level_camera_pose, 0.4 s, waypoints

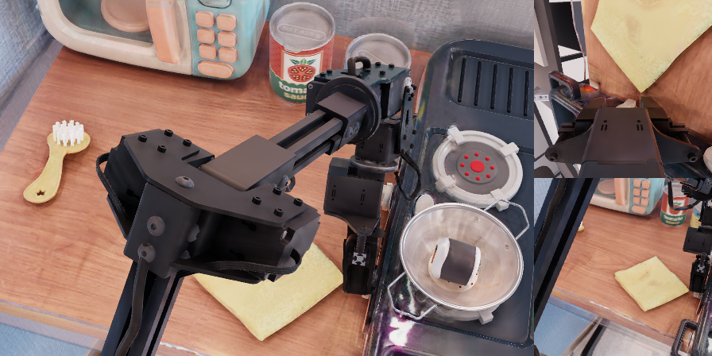R 78 560 272, -10 77 -63, 19 64 75, 35. Camera 594, 0 84 55, 100 0 0
R520640318490577437519564575035

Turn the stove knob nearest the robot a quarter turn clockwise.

R520641318491578438519563576015
